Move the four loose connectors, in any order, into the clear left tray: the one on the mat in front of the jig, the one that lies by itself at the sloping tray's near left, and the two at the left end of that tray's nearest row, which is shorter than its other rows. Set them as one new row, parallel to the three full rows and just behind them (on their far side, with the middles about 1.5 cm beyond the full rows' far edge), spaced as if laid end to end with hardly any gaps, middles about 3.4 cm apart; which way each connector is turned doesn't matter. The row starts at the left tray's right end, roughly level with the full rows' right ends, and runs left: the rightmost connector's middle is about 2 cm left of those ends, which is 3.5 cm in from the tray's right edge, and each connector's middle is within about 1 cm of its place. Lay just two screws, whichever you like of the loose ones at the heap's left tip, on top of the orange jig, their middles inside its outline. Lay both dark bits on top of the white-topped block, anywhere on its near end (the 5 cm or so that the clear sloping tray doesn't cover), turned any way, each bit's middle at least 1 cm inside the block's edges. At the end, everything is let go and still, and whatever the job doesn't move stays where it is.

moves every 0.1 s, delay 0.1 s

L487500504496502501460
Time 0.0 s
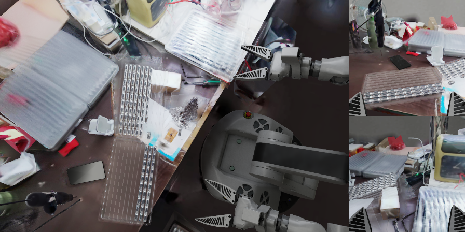C577 R562734354411536526529504596118e711684288 L525739230412539526529502596119e677685181

L473500509492503502460
L464499512489505504460
L463498515489506505460
L468500513490505504460
L468501514488505504476
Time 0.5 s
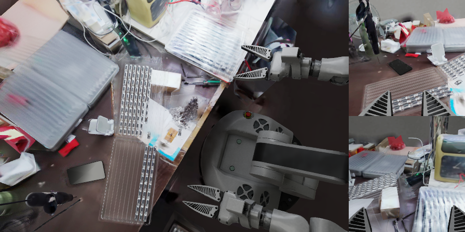C577 R562734354411536526529504596118e711684288 L512740234412539526535518592035e665699177

L466502515486506504492
L473500511489505503500
L473501512488506504500
L471505515486507504500
L478503511490505503500
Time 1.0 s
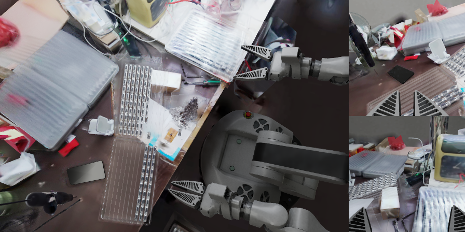C577 R562734354411536526529504596118e711684288 L498742241412540525541539583019e643712172

L477503511489505504500
L473507516485506504500
L480504510489504503500
L479502509489505501500
L477508514486506498500
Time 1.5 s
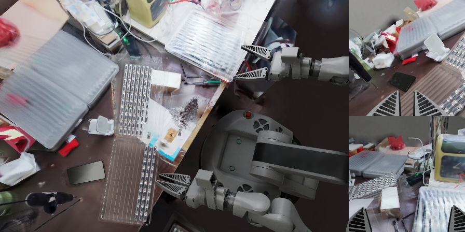C577 R562734354411536526529504596118e711684288 L488745247412540526546555569019e620716169

L473508515484507495500
L472504513484507494500
L472502511485507493500
L472501510486507492500
L474502511487507491500
